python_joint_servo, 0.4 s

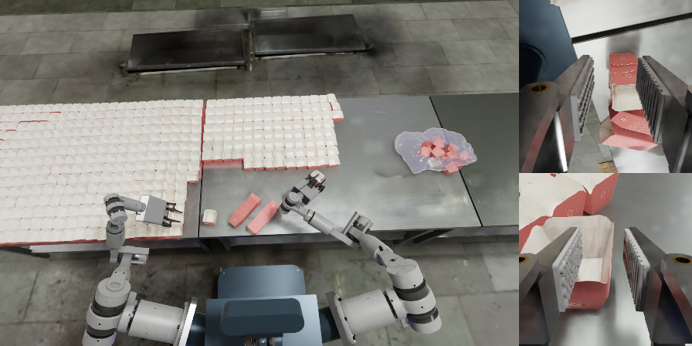R joints -58 97 55 -88 -37 107 87, 549 -311 67, 60 -63 -50, -73 -69 -1, 28. L joints 50 81 -96 -120 -62 130 -137, 358 343 170, 8 -36 -93, 98 -16 15, 29. Camera 27 0 1256, 43 -1 -90, -4 -100 -1
right.servo_j([-1.012, 1.691, 0.968, -1.528, -0.638, 1.869, 1.523])
right.gripper.move(0.028)
left.servo_j([0.877, 1.417, -1.678, -2.091, -1.074, 2.274, -2.398])
left.gripper.move(0.029)

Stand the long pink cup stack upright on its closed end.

right.servo_j([-1.006, 1.704, 0.949, -1.553, -0.652, 1.914, 1.514])
right.gripper.move(0.030)
left.gripper.move(0.030)
